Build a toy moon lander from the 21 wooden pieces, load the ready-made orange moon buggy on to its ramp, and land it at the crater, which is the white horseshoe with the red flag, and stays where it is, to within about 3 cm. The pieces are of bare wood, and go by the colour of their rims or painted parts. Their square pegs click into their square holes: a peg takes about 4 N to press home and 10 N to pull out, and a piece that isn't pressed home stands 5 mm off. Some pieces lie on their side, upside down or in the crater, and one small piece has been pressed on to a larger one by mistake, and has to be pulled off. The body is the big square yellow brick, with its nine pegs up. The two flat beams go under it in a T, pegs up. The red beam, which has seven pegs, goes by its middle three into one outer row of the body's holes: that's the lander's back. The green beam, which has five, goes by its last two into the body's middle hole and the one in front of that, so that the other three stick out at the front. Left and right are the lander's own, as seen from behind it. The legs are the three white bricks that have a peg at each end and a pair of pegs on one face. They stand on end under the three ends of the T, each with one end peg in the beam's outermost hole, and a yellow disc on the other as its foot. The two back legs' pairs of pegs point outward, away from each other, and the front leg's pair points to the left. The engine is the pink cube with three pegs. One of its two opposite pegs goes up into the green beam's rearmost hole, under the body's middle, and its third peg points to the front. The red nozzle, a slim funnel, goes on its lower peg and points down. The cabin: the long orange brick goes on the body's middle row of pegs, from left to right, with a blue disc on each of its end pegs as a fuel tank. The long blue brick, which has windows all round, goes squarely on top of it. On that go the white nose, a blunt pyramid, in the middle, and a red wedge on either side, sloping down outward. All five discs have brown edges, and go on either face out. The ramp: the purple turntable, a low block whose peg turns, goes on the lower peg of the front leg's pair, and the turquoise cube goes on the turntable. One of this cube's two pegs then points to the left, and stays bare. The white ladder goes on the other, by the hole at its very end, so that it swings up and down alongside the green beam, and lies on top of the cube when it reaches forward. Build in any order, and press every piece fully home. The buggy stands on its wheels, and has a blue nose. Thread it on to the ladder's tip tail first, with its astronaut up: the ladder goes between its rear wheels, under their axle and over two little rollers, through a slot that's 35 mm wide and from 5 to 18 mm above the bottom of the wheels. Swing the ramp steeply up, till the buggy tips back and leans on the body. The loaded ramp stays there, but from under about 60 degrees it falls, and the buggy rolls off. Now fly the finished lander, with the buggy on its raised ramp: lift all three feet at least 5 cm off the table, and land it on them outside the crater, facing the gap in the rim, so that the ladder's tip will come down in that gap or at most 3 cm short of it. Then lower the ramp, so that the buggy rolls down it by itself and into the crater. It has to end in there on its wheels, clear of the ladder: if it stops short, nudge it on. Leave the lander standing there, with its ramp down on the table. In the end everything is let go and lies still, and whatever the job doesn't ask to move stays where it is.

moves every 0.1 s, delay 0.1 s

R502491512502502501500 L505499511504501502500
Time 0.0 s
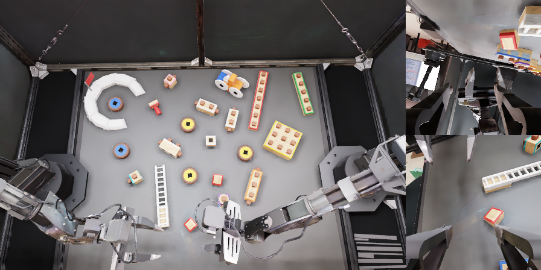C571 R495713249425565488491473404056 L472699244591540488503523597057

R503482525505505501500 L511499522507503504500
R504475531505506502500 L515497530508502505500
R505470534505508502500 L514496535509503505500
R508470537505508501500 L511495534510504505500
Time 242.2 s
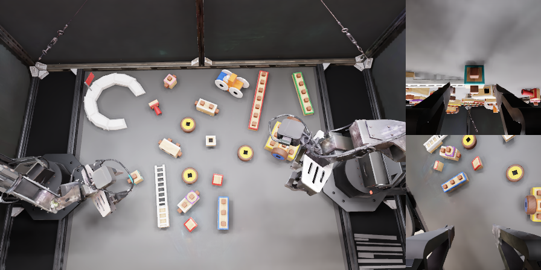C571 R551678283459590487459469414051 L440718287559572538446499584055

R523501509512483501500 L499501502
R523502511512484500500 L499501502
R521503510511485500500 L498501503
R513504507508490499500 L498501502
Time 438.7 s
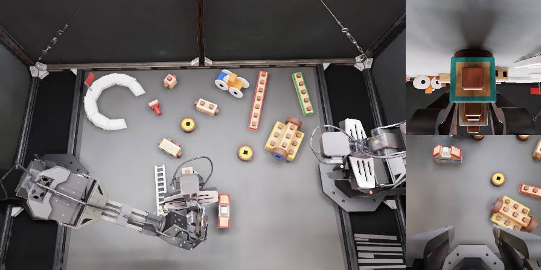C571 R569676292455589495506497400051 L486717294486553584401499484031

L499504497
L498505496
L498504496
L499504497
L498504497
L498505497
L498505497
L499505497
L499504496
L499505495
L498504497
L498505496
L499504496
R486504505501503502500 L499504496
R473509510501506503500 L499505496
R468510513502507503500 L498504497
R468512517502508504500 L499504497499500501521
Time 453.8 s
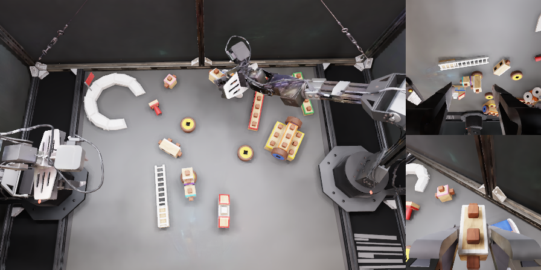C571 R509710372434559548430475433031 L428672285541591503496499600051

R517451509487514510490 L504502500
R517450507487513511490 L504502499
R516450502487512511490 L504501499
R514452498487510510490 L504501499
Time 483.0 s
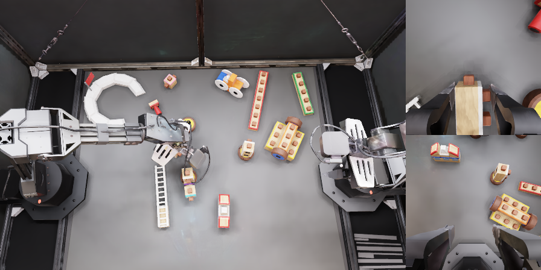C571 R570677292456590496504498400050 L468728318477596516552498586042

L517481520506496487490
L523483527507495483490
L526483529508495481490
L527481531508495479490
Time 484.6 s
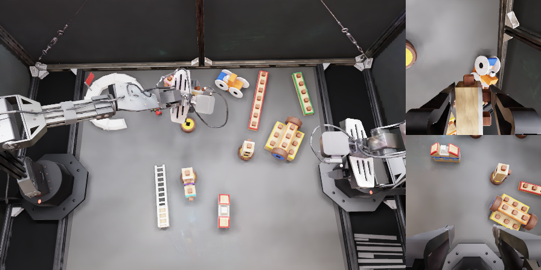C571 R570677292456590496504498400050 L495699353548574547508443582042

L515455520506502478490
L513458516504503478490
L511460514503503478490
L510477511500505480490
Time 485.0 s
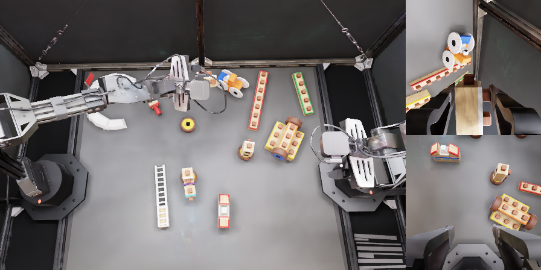C571 R570677292456590496504498400050 L500687359565557550494438578042

L508492508498507482490
L504508501494509484490
L501520496491510486490
L497530488489512489490
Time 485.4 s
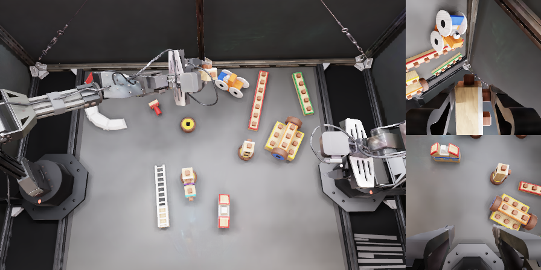C571 R570677292456590496504498400050 L501686361579544543487443581042

L494532484486512490490
L491531480484512491490
L488529478483512492490
L486526475483511493490
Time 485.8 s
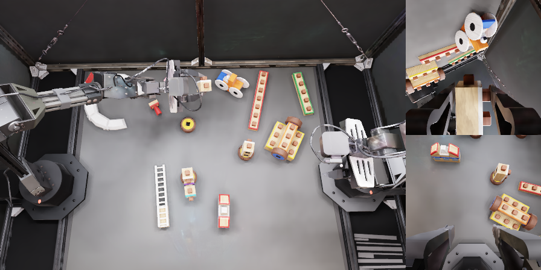C571 R570677292456590496504498400050 L499697356589539525493458591042

L485523474482511493490
L484520473482510494490
L483518473481509494490
L488510481488506496490
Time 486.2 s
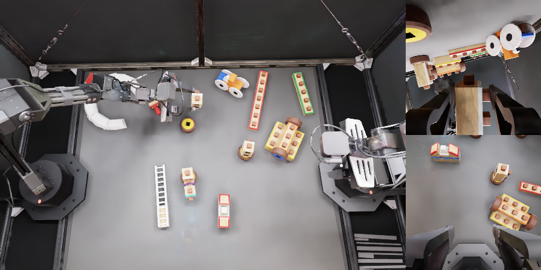C571 R570677292456590496504498400050 L494705346593535505503478598042

L488507484489505497490
L489505484489505497490
L488506485489505497490
L491505490492503498490
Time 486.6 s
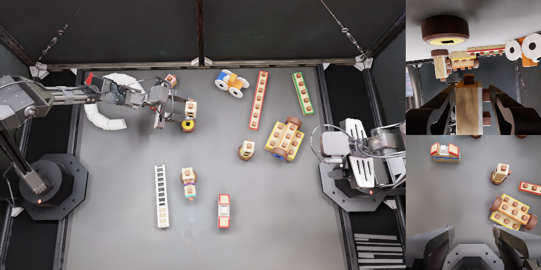C571 R570677292456590496504498400050 L490708340595531493510492599042

L494506496495501498490
L497508497496500498490
L497509498497500499490
L497508499498500499490
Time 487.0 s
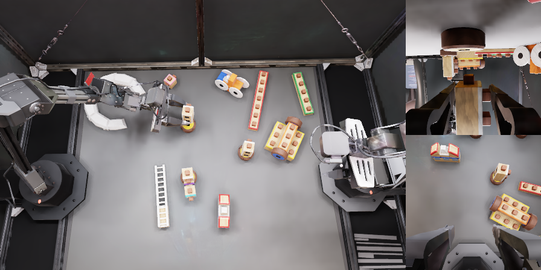C571 R570677292456590496504498400050 L488711337595530489512498599042

L497507499498500498490
L497507500
L497507499498500498490
L498505500
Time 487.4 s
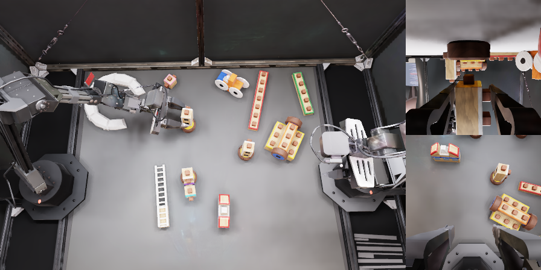C571 R570677292456590496504498400050 L488714336595528487513500599042

L499501502
L499500502
L499499502
L500498503
L500499502
L499499502
L500499503
L500498503
L500499503
L499499503
L500499502
L500498503
L500499502
L500498502
L500498502
L500498502
L500500503
L500501501
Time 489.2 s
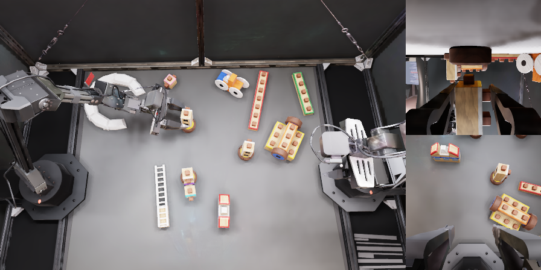C571 R570677292456590496504498400050 L487715336595528487514501599042

L501502503502499499490
L502504502502500499490
L502501502
L502500500
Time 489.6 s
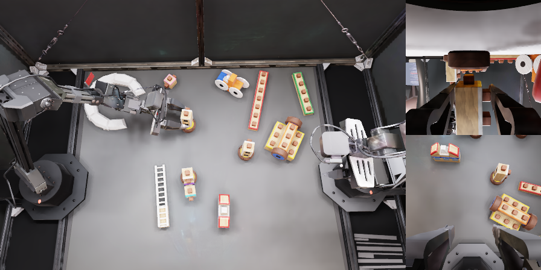C571 R570677292456590496504498400050 L487716336595528487513500599042

L502497502
L502499502
L502498501
L502497502
L502497501
L502497502
L502497502
L502497503
L503496501
L502497501
L502497502
L502496502
L502497502
L502498502
L502500501
L503501502
L503502502502500498490
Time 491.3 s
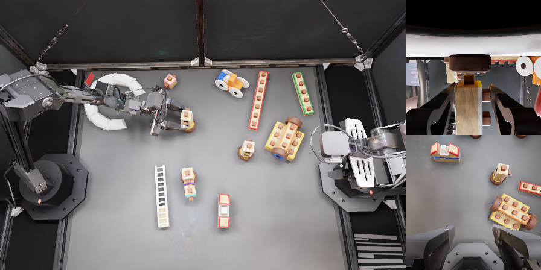C571 R570677292456590496504498400050 L487717336595528487514500599042

L503503502
L504502504
L503502503
L503500502
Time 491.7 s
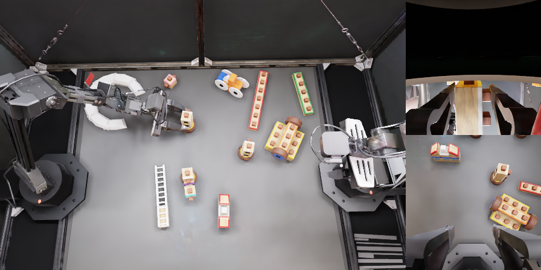C571 R570677292456590496504498400050 L487719336595528487514499599042

L503498502
L503497503
L503498502
L502497503
L503496502
L503496503
L503497503
L503496503
L502497503
L502497502
L503496503
L502497503
L503498503
L503499502
L503500503
L503500504
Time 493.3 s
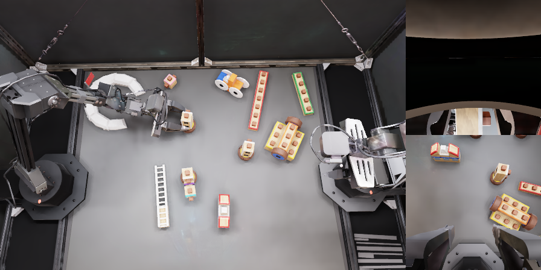C571 R570677292456590496504498400050 L488720336595527487514499599042

L502503502
L500505500501500501490
L499506499
L498507498501501502490
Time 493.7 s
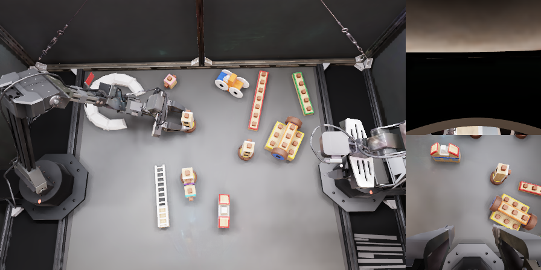C571 R570677292456590496504498400050 L488720336595527487514499599042

L497509498501502503490
L496510496501502504490
L497509496501502503490
L497509496
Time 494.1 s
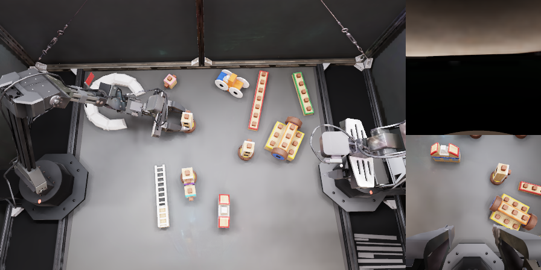C571 R570677292456590496504498400050 L488721336595528486515498599042

L498508497
L497509496
L498508497
L497508498
L497508498
L498508496
L497508498
L498507497
L497510496
L497509497
L497510496500501503490
L497508497
L497509497
L497509497
L498508497
L498508497
L497509495500501503490
L497509496
L497509497
L497508497
L497509498
L497509496
L502492499501499500490
L506475503501497496490
L514470508502493493490
L521469513503488491490
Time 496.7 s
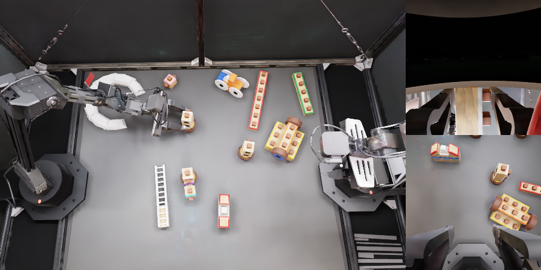C571 R570677292456590496504498400050 L488718337596527489512497599042

L524471515503485490490
L525471516504484490490
L521472518503482490490
L518473520503480491490
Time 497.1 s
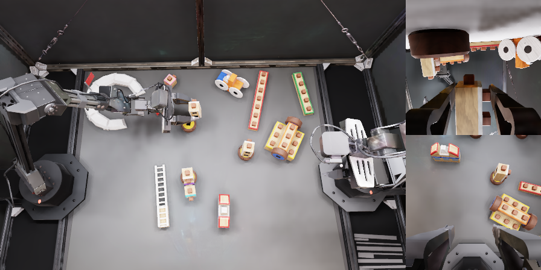C571 R570677292456590496504498400050 L495710343598517507494493600042

L516473521502480491490
L513475521502480492490
L509477520501479493490
L506479519501479494490
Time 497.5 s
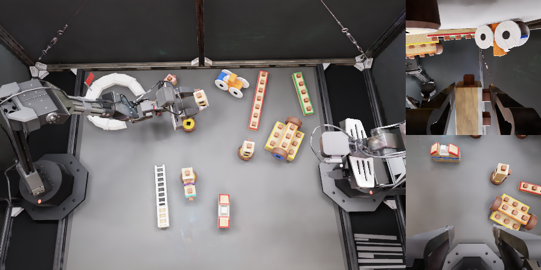C571 R570677292456590496504498400050 L499705350595510531470493595042

L502480517500479494490
L499485516499479496490
L495490513498479498490
L493491511498480498490
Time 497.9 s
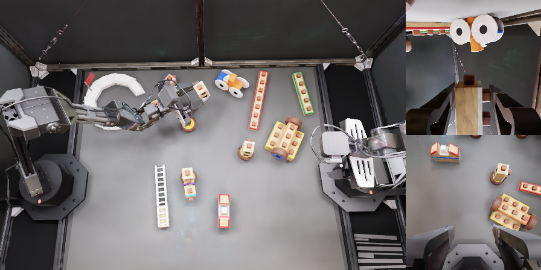C571 R570677292456590496504498400050 L499702356586507551449494586042

L491494508497480499490
L489497506496480500490
L486501502494480501490
L485504499493481502490
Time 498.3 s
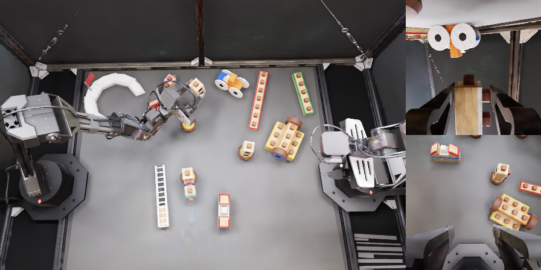C571 R570677292456590496504498400050 L493705359568513572427497569042

L484506496493482503490
L484508493493484503490
L490503494495489501490
L497503495497494500490
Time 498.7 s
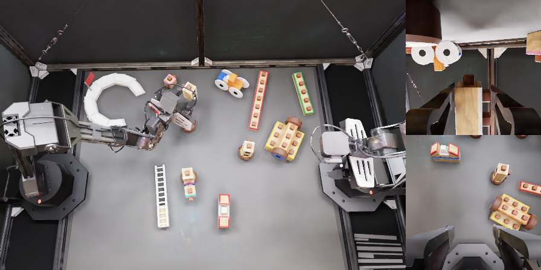C571 R570677292456590496504498400050 L487710358550523583415498552042

L500503497499497499490
L501505498500498500490
L502508497
L504505497500499500490
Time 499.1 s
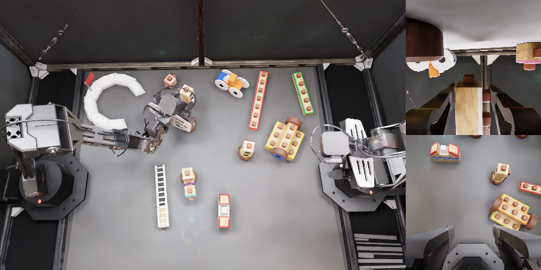C571 R570677292456590496504498400050 L484713357545526585412498547042

L503504497
L503504497
L503504497500500499490
L504503497
